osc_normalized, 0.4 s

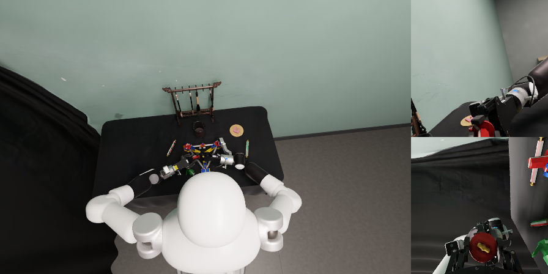R 419 43 149, 17 98 9, -12 11 -99, 41. L 406 72 152, 42 -90 10, -87 -43 -22, 32. Camera 0 -2 1267, 44 0 -90, -5 -100 -2

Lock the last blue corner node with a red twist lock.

[0.000, 0.000, 0.000, 0.000, 0.000, 0.000, 1.00, 0.003, 0.000, -0.003, 0.000, 0.000, 0.000, 1.00]
